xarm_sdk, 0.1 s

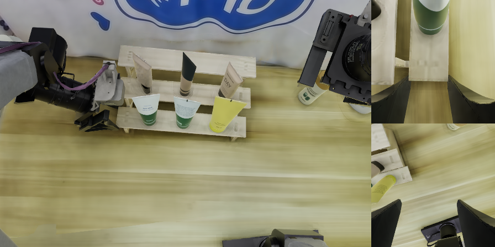R 264 -279 261, 41 -19 -89, -42 -91 1, 74. L 321 80 41, -14 -79 -60, -99 14 4, 48. Camera 89 -10 658, 31 -10 -95, -10 -99 7
right.set_servo_cartesian([263.6, -279.1, 260.9, 179.6, -26.9, -24.6])
right.set_gripper_position(719)
left.set_servo_cartesian([320.8, 80.2, 41.0, 176.3, -52.9, -95.2])
left.set_gripper_position(473)

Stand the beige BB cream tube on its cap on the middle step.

right.set_servo_cartesian([263.3, -279.4, 260.9, 179.5, -26.9, -24.6])
right.set_gripper_position(722)
left.set_servo_cartesian([322.4, 80.8, 41.3, 177.8, -52.9, -96.4])
left.set_gripper_position(641)
